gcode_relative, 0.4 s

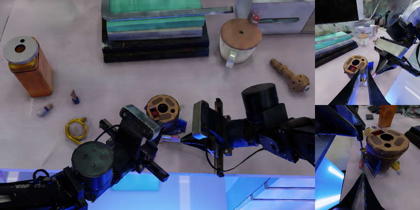R 263 -58 41, 8 86 -50, 100 -10 -1, 4. L 264 6 114, 72 -64 -26, -66 -75 0, 11. Camera 6 3 682, 48 1 -88, 0 -100 -1

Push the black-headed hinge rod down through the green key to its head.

T1 G91 G1 X0.0 Y0.0 Z0.0 A0.0 B0.0 C0.0 S0.0
T2 G91 G1 X0.0 Y-0.3 Z-2.2 A0.0 B0.0 C0.0 S3.9
